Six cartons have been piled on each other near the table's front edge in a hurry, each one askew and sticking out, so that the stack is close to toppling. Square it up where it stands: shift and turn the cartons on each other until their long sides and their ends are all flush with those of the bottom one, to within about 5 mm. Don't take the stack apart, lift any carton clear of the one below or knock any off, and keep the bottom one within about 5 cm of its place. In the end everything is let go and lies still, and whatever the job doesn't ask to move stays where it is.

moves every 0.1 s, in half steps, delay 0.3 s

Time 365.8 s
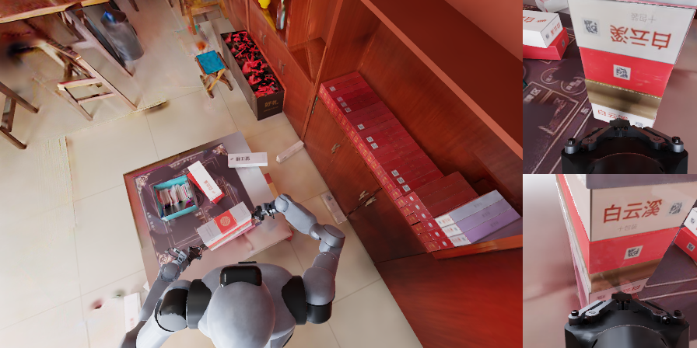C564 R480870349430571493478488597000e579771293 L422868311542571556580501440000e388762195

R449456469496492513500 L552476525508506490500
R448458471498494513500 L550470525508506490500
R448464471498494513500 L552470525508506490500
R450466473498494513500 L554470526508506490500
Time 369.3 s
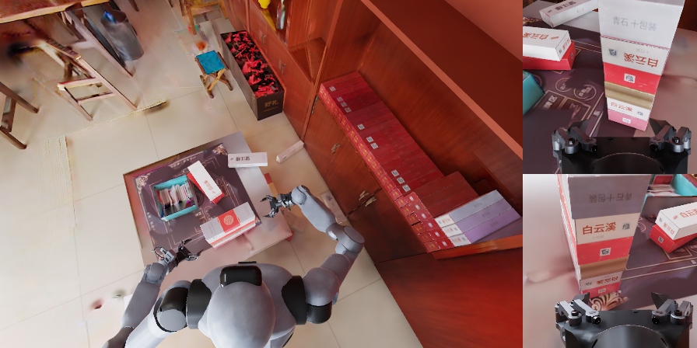C564 R500852357430571496482488598089e594762290 L413852307545571555577500437089e380748191

L504500497
L504500497
L504500497
L504500497
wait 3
R495510493500504500460 L499508506500504500460
R491518487500506500460 L496518511500506500460
R486530482498502500460 L499528516500504502460
R485536487500500498460 L509536513500502502460
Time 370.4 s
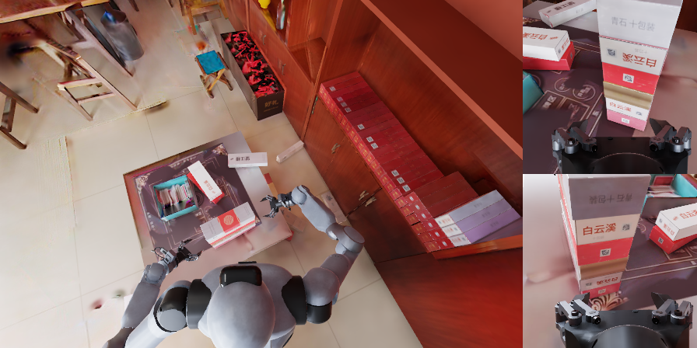C564 R500852357429571496483488598084e594762290 L413853307546570554577499436084e380749191

R479542488500500498460 L519538513500500500460
R479542484500500500465 L521540514500500500463
R479544484500500500481 L522540518500500500478
R478544482 L524540518500498500493
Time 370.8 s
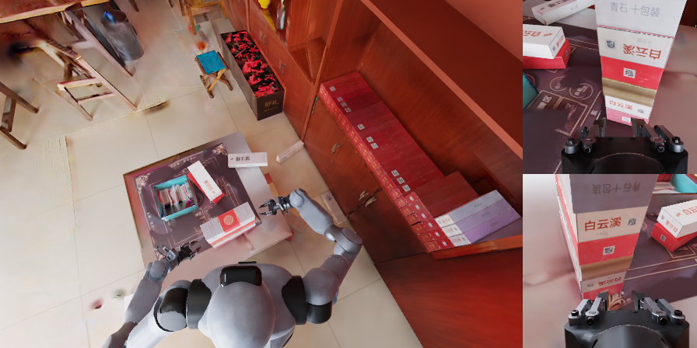C564 R497858355429571498484488598027e592765289 L415858309547571553575500434030e380753195

R472542481 L528538519
R470542479 L532538520
R467530476 L533524522
R467516476 L533512522502500500500
